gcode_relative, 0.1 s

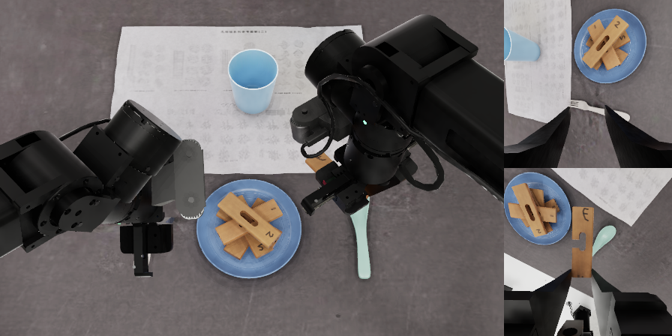R 244 -148 141, -3 -3 -100, 55 -84 1, 27. L 251 89 117, 36 -21 -91, -93 -4 -36, 47. Camera -7 -15 712, 45 -1 -89, -1 -100 1

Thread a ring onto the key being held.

T1 G91 G1 X1.8 Y-14.5 Z2.2 A1.7 B-0.1 C7.1 S0.0
T2 G91 G1 X1.5 Y-16.8 Z-2.2 A3.6 B3.0 C-7.1 S46.2
